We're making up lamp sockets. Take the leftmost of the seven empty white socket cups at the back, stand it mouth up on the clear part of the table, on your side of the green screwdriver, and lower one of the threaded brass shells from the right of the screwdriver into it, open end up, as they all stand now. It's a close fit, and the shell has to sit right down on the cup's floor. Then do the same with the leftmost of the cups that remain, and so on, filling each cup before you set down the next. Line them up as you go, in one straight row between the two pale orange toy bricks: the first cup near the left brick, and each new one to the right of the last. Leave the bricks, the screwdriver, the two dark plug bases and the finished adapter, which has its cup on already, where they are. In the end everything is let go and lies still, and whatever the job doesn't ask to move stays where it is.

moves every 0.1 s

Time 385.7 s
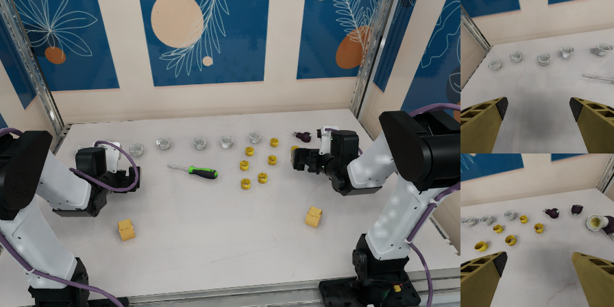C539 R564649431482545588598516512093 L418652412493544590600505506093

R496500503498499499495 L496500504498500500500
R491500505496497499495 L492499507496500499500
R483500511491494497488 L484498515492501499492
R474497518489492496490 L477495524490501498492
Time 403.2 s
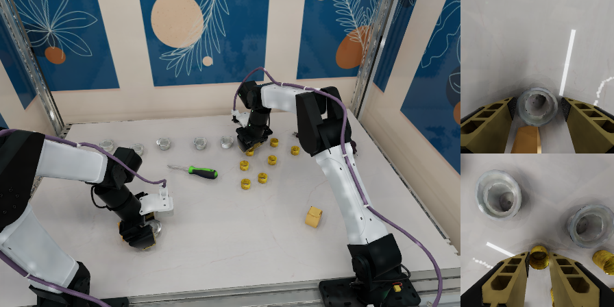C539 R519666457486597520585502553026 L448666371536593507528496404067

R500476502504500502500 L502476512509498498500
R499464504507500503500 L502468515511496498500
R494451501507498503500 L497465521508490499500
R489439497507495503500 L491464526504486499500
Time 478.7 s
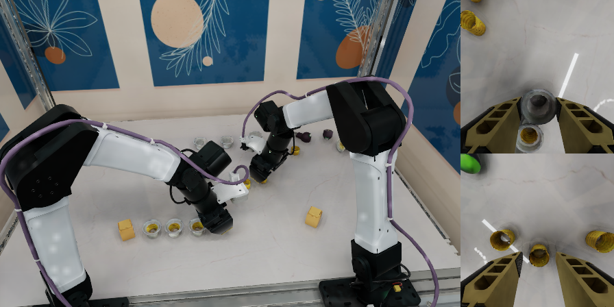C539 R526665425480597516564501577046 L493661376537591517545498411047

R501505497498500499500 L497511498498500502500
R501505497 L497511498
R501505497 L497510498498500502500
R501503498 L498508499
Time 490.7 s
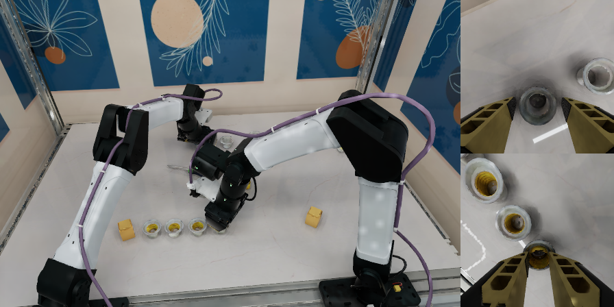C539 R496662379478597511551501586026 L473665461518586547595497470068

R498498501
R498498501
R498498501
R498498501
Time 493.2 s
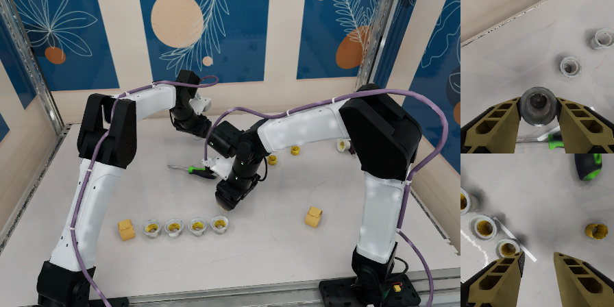C539 R504656393479596516562500579041 L472651453522586547592498462048

R518483544503506505505 L507467458504516498500
R517486541502505504505 L509465462508516496500
R514487539502504504505 L513465464510517495500
R513491538501503504500 L516467463510517495500
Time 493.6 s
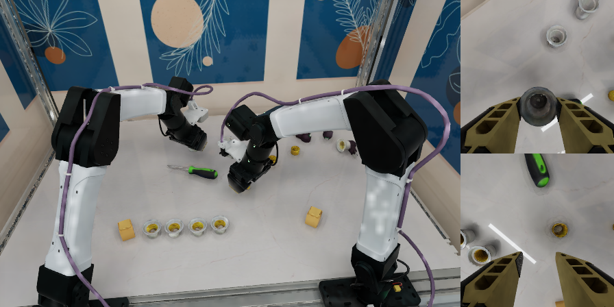C539 R513653406480596521569498572047 L470650438526587541587497451048

R515495538500504503500 L520469464510518495500
R516496537499504503500 L521471464510518495500
R515495538499504503500 L521473463509518495500
R515494538499503504500 L522474462509517495500
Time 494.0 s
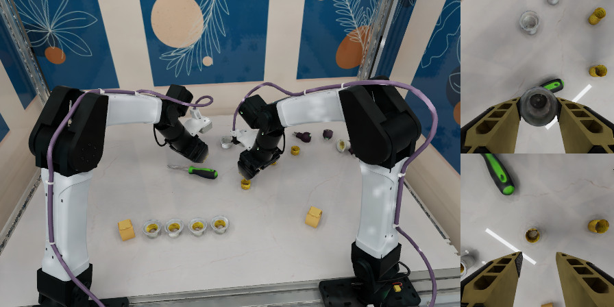C539 R520654418483596523575498566047 L473650425532587538580497440048

R516495538500503504500 L524475463509517495500
R517497537499504503500 L526476462508517495500
R516499537499504503500 L527478463508517495500
R515500538500504503500 L528479463508517495500
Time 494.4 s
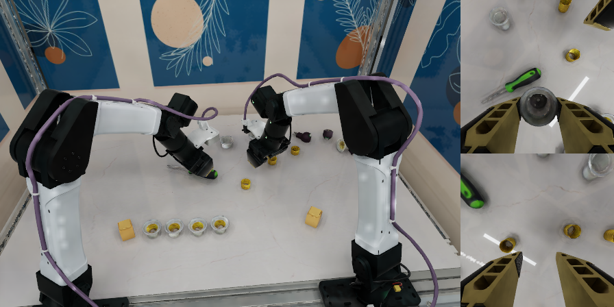C539 R528654430485596525580497560047 L478649412537586534570497429048

R516504537500504503500 L530480463507517494500
R517506537500504503500 L531480464507517494500
R515508534500504504500 L533480465507516494500
R513509531500503504500 L533481465506516494500
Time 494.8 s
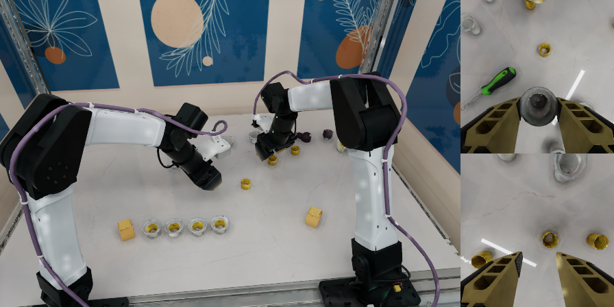C539 R535658440488596525584497553047 L486650400542586529559498419048

R507506524500501504500 L534482466506516494500
R503503521501499504500 L535483467506515494500
R499498515501498505500 L535485467505515494500
R497496511501497505500 L535486468505515494500
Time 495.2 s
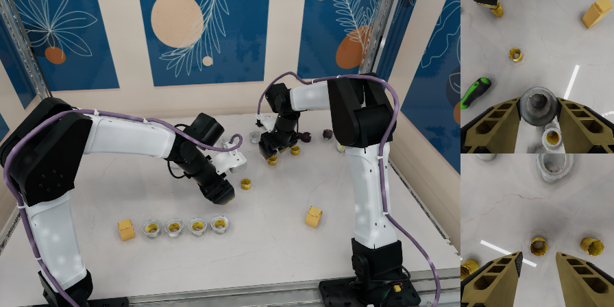C539 R538660444488596525585497552047 L496650390546586523547498412048

R496496509501497504500 L532490472505514494500
R495496507501498504500 L528494476505513494500
R496497506501498504500 L524496480504511494500
R496497506501498504500 L519500485504509495500
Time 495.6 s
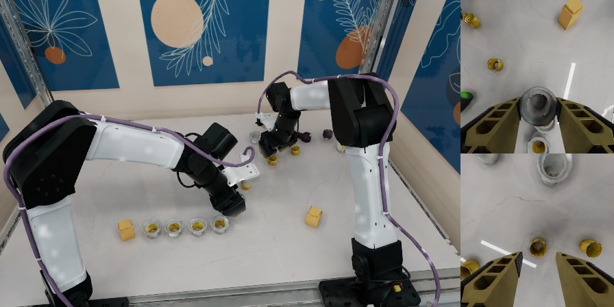C539 R537660445487596525585498553047 L503652383550585519538499407048

R497497506501498503500 L516502489503508495500
R498498505 L512505492502507496500
R498499503 L511505493502507496500
L510504493502507496500
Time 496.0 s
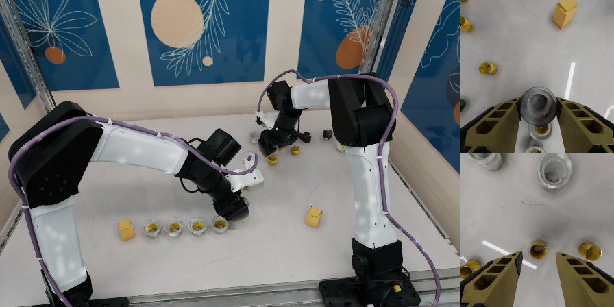C539 R537659446484596525584500554047 L505654381551584519535500406048

L510501492502506496500
L510501493501505496500
L509502493501505496500
L509504492501504496500
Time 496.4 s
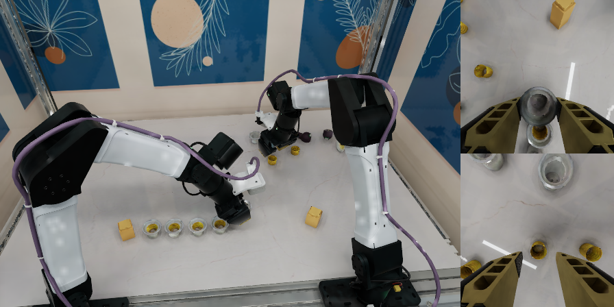C539 R537659446484596525584500554047 L506656381552584518533500406048

L507502492501504496500
L507499494501504496500
L507496496501503496500
L507495496501503496500
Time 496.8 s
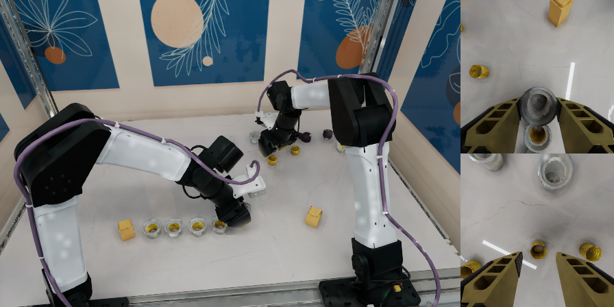C539 R537659446484596525584500554047 L507657380552583518532501405048

L506496496500503497500
L506496496500503497500
L505497496500503497500
L504497497500502498500
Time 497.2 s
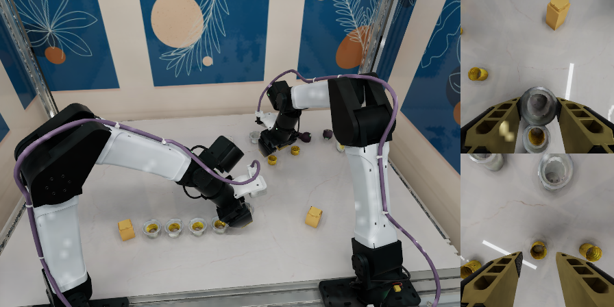C539 R537659446484596525584500554047 L508657379554582517531500405048

L502498498
L501498499
L500498500
hold
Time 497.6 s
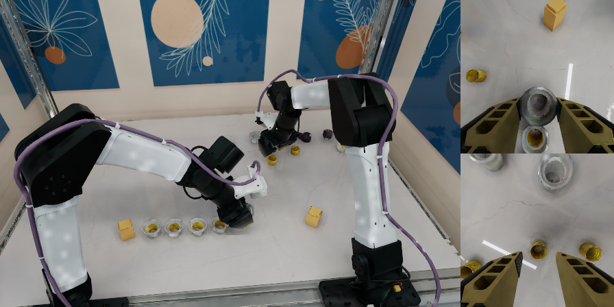C539 R537659446484596525584500554047 L508657379555582516530499405048

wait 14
R501507498498500500500 L498506499499500501500
R501513497497500499500 L498512498498500503500
R501513497497500499500 L498512499498500503500
R501513497497501499500 L498515499498500503500
R501510497497500499500 L497518498497500504500
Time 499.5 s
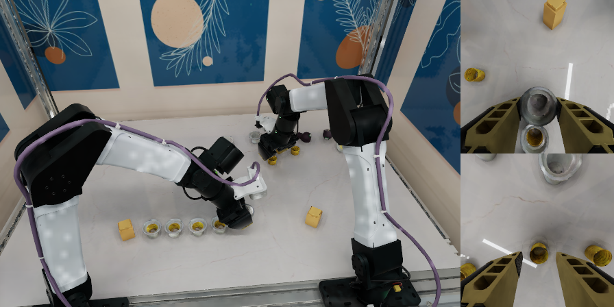C539 R537663446485596522584500554047 L508657379554582516530499405048

R501509497 L497521498496500505500
R501507497 L497521498496500505500
R501505497 L497522498496500505500
R501505497498500500500 L497520498497500504500
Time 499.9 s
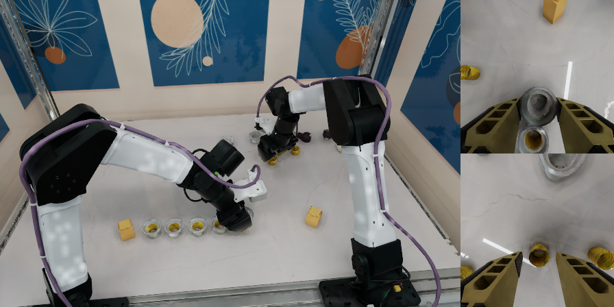C539 R537665446485597522584501554047 L508660378553584515530498405048

R502506497 L497519498497500504500
R502506496 L497519498497500504500
R501504497 L497519498497500504500
R501502497 L497518498497500504500
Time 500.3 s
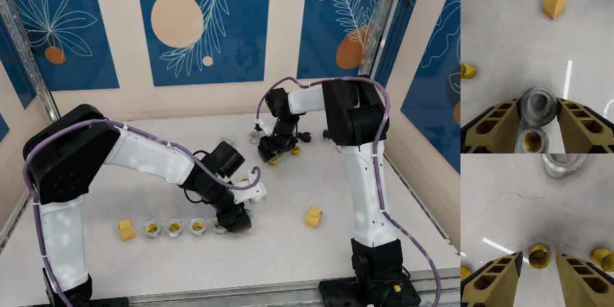C539 R537666445486597521584501554047 L507661378552584514530498405048

R501502497 L498516498497500503500
R501502497 L498515499498500503500
R501502497 L498514499498500503500
R501502497 L498514499498500503500
R501502497 L498514499498500503500
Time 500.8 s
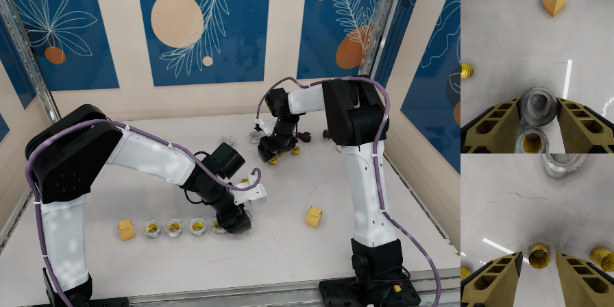C539 R537666445486597521584501554047 L507663378551585513530497405048

R501502497 L498512499498500503500
R501502497 L499506500
R501502497
R501502497
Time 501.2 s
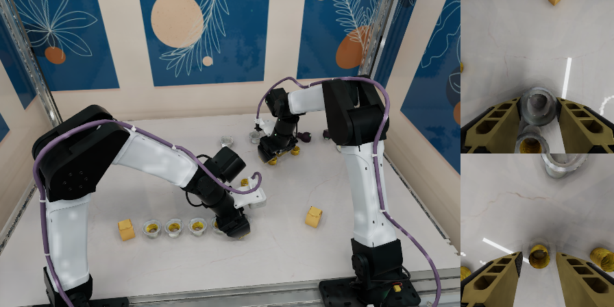C539 R537666445485597521584501554047 L506665377549586512530496405048

R501502497
R501502497
R501502497
R500502497
R500501497
R500501497 L501499501
R500502497
R501501497
R501501498
L501498501
hold
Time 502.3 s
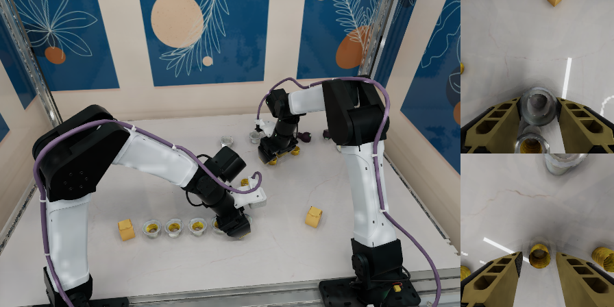C539 R537666445485597520584502554047 L507665377549586512530496405048

hold
hold
hold
hold
R500499500500500500475 L499501500500500500521
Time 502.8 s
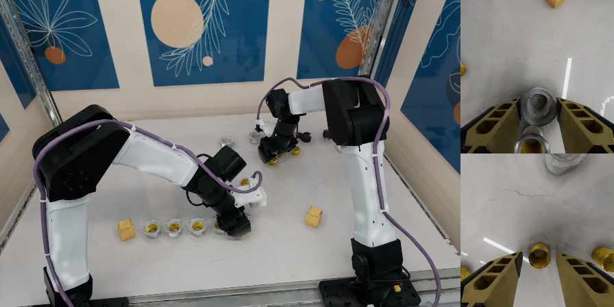C539 R537666445485597520584502554042 L507665378549586512530496405052

R500499500500500500475 L499501499500500500521
R500499500500500500486 L499501499500500500512
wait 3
R499499501501500500506 L500495500501500499500
L501490501502500498500
L503477503504500495500
L505465504506500493500
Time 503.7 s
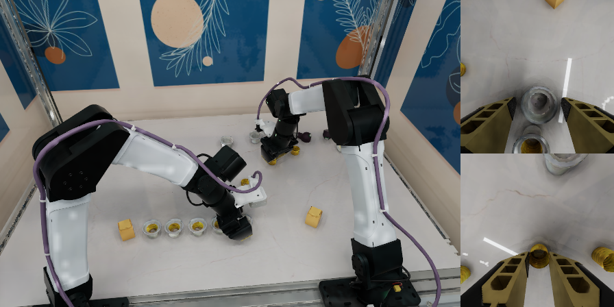C539 R537666445485597520584502554026 L507664378550586513530497405068

L505454511506496492500
L503448517505492493500
R500494501501500500500 L500458529503489495500
R499488502502500501500 L495468539502486496500
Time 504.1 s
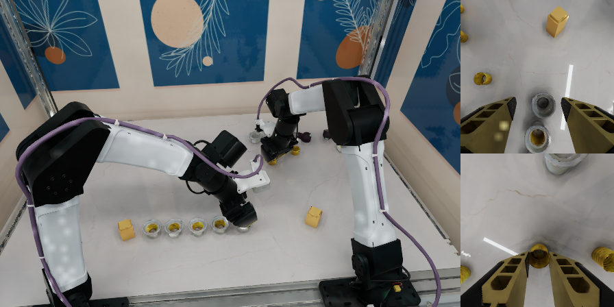C539 R537666445485597520584502554026 L510653382555581518532499405068

R498475504505500501500 L490480545501485497500
R498462506508500502500 L486490548500483498500
R498451498508498503500 L487498548499484498500
R498442490508496503500 L487502547499484499500
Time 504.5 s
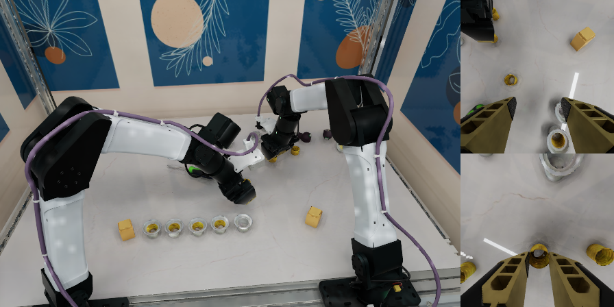C539 R537661444485596522584501554026 L508649395554580527545500411068

R500446477506494502500 L488501548499484498500
R501457466504492502500 L489498549500484497500
R501471458502492501500 L489498550500484497500
R500479455502491501500 L489498550501484497500
